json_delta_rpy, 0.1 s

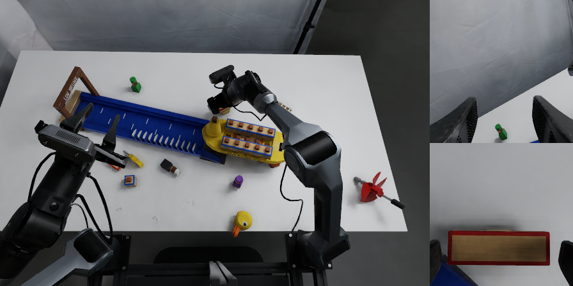R 475 -59 73, 35 18 -92, 47 -88 1, 99. L 242 212 391, 96 -25 -15, -29 -87 -39, 47. Camera -6 2 851, 38 -2 -92, -1 -100 2

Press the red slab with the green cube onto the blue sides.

{"right": {"position": {"x": 0.0, "y": 0.0, "z": -0.5}, "grip": 1.00}}
